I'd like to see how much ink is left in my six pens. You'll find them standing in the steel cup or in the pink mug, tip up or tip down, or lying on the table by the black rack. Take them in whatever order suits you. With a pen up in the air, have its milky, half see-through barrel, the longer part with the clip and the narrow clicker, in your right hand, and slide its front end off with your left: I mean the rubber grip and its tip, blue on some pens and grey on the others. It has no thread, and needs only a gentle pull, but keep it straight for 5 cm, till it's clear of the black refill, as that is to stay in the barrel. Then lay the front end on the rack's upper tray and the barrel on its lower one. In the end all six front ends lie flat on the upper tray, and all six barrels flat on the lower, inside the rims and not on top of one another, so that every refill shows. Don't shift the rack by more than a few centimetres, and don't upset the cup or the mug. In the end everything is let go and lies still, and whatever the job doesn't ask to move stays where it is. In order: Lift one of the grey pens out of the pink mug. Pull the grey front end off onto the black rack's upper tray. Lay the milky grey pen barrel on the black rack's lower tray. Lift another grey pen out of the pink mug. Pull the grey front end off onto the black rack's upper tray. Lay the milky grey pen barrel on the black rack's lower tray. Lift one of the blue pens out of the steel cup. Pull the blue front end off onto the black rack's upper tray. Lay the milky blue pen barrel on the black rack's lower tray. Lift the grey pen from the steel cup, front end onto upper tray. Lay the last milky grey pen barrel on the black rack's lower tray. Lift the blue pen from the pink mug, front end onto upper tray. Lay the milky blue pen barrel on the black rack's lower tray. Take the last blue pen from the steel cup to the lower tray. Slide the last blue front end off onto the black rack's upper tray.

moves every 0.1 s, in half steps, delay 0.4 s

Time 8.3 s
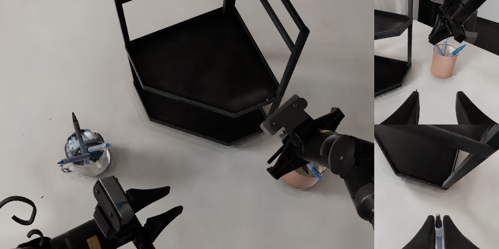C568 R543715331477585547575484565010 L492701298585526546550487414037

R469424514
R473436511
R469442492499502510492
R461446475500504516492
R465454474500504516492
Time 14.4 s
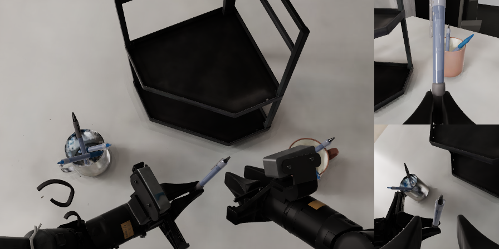C568 R516686303441557557581543541036 L502710306584531545546504411011

R515558492478458487500 L504544516530526535490
R511554495481462492500 L506540515532528532490
R510550497484464498500 L506536513532530530490
R498544500490474501500 L505528511532530528490
R488536501494484503500 L505522509529528525490
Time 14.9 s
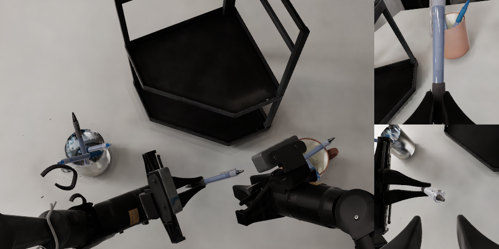C568 R520701302442575533577536553036 L503719311583540539528532409011

R486524504496492502500 L503516508522520517490
R484522504 L503512506518514514490
R485520506 L500510504513512510490
R485520506 L500508504511510511490
R489518505 L499508504509508509490
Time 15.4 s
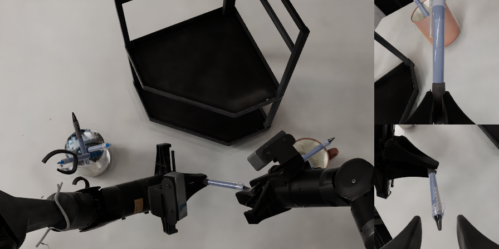C568 R522710302440579515567539563036 L504724314583546532502553415011

R490520503 L498506502507504507490
R490522501 L498506502505502505490
R488522501 L498506502
R492518501 L498506502
R496514500 L498504502
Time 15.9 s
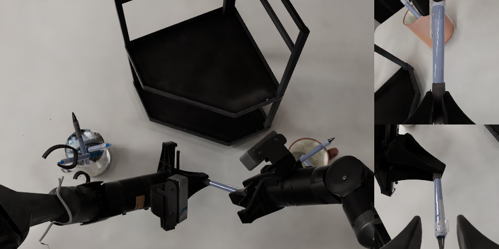C568 R519712303439578513566540564036 L505725314583548529494559420011

R498512500 L498504502
R498510498
R498510498
R498510498
R498508500
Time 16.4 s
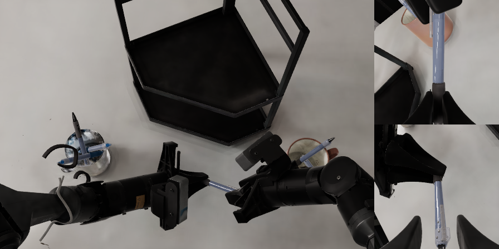C568 R518714303439578514566540564036 L505726314583549529492561421011

R500504500
hold
hold
hold
hold
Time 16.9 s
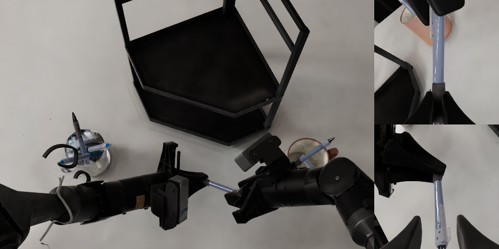C568 R518715303439578513566540563036 L505726314582549529491561421011

R500500502500498502465
R500500502500496502465
R500500502500496502480
R500498502499498504491
R500496502498498502491 L498500502
R500496502498498502491 L496500502
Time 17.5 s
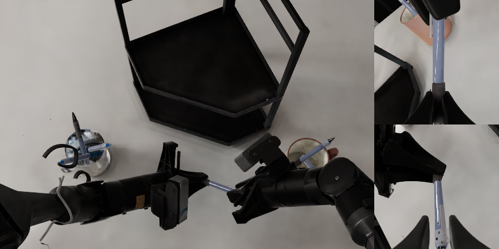C568 R518715303439578513565540564016 L505726314582549529491561421011

R500496500 L487506510
R500496500 L476514515
L457528525
R500498496 L441542529
R499502494500498500491 L431550531
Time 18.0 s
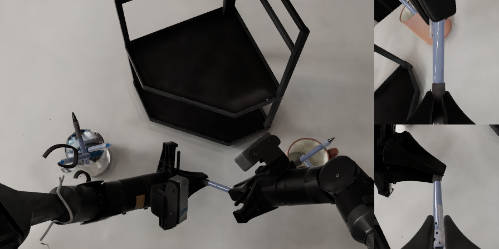C568 R518716304438578512564541565011 L504726315582549529491561421011

R497502494502500498490 L427550531499498504490
R494508503511506493491 L451526528505500507490
R495514511523514489491 L473504526509500511490
R498516520531522486491 L501472524512496515490
R501514528535526486491 L520446528516492518490
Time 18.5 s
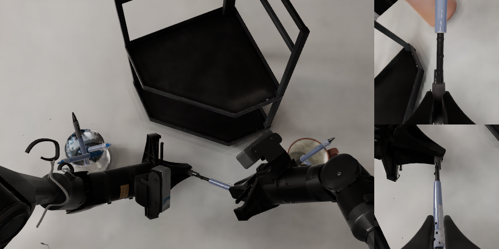C568 R518715304438577513564541564011 L495732322582549531493561421011

R501506528529524490491 L523444523514492514490
R505502526527524493491 L521436520507486509490
R507502525527526493491 L519430520505482505490
R509502523527526493491 L519424520502480504490
R511500525527528493491 L517420522498476500490
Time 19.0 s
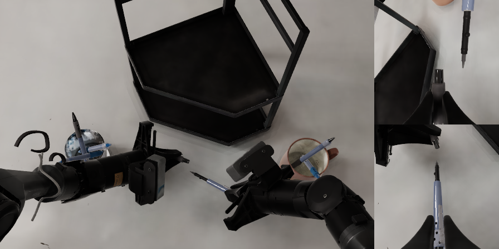C568 R516719304445579527571527565011 L492729328576553537489567427011

R515498524527528493491 L515418520494474497490
R517498526527528493491 L513416521493472495490
R515496520520522496491 L508442513494482497490
R515494524520522496491 L506442513491480495490
R515496526521526493491 L506434519487478492490
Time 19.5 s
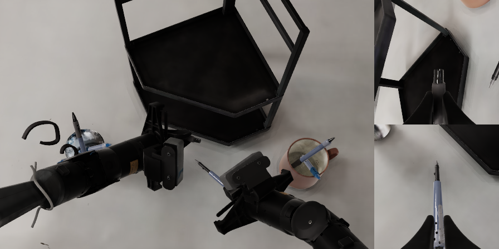C568 R516722307454576545580513559011 L497715334569555548494570429011

R518500528521528493490 L508430519487476490490
R515502536523534493490 L511426527480472486490
R508502547525538491490 L514426533476468485490
R507498539519530494491 L509450521480476488490
R496492551522536495490 L513466525477476491490
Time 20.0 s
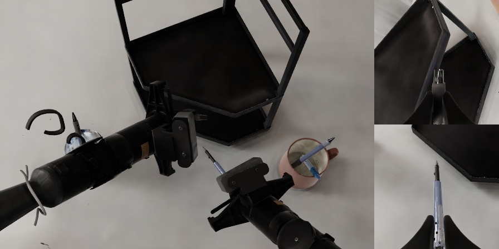C568 R517722310463572559587504550011 L499703338562556555506567426011

R480490563524540497490 L518474530471476492490
R463492573526544499491 L524480533465474490490
R458494572525544503490 L526486531465476490490
R463494559521536504491 L521496524469482492490
R460498555521534505491 L522506517469484496490
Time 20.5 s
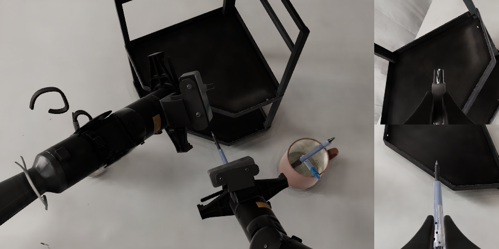C568 R516725317482566573595493531011 L502689345555558560527556422011

R455504556521534507491 L524510517469486496490
R452506554521534509490 L526512517469488496490
R450510553522532511490 L531518510467490496490
R450514551522532511491 L535522504463492496490
R457514544520530512491 L532522500466494498490
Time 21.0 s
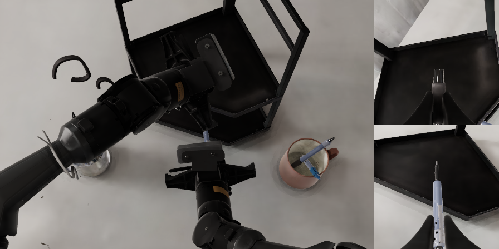C568 R505728330500558582599491507011 L508686351551567554540537416011

R465514547520526512490 L537528491464498498490
R472516552520526512490 L542534483462502499490
R489510560515518508491 L538538481466504500490
R505502560510514503491 L530538482472504501490
R518494546508510501490 L519526488482502502490
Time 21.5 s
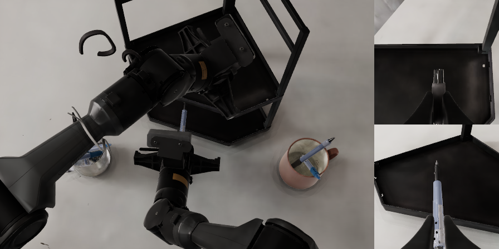C568 R494734339511550586599497489011 L515690352549576542545519413011

R517492540508506499490 L511522495492502501490
R513494537506502499490 L508520497
R508494533506502499491 L508518499
R506494530 L506520501
R505494526 L506520501
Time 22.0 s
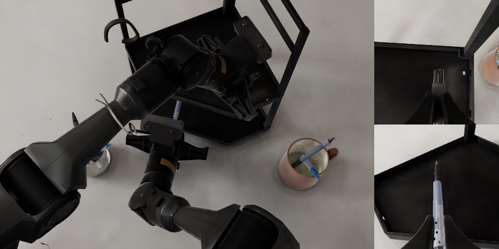C568 R490739350517546587598503479011 L523698350549584524543501410011

R505494524 L504520501
R506492519 L504516500
R506494519 L504512500
R504498518 L504510498
R504498518 L502510498
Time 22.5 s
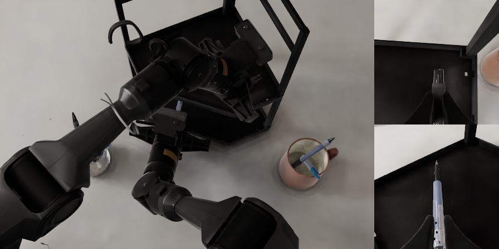C568 R491740355518546587597504478011 L523701350549584524544500410011

R504494514 L502508498
R503490510 L502506498
R503490508
R503490506
R503490506
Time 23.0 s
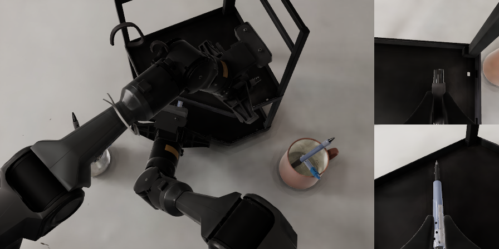C568 R492742358518546587598504478011 L524703350549584524544500410011

R504492503
R504494503
R504494501
R504496501
L500496500
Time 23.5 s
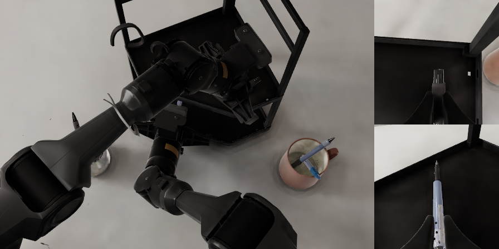C568 R492742358517545588598503479011 L524703350549584524544500410011

L500496500
hold
hold
hold
hold
